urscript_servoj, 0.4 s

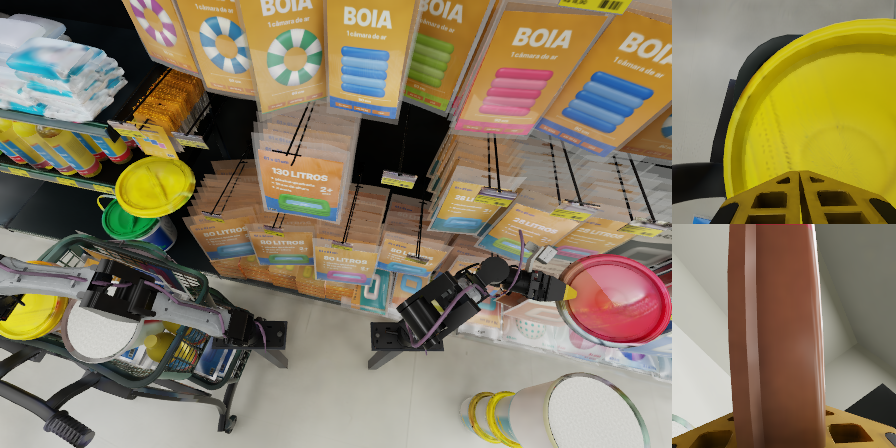R joints -57 72 19 78 52 -81, 51 -548 1132, -35 -90 26, -36 38 85, 21. L joints 86 126 130 -61 -5 4, 28 774 1055, -4 54 -84, 99 -9 -10, 0. Camera -172 2 1838, 49 -2 -87, 1 -100 2
servoj([-0.9948, 1.2630, 0.3283, 1.3600, 0.9029, -1.4178]) # right
rq_move(199) # right
servoj([1.4944, 2.2056, 2.2674, -1.0685, -0.0811, 0.0699]) # left
rq_move(255) # left

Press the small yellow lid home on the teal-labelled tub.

servoj([-0.8039, 0.8955, 0.3038, 1.3683, 0.5681, -1.5410]) # right
rq_move(255) # right
servoj([1.4892, 2.1852, 2.1171, -0.9599, 0.0094, 0.0200]) # left
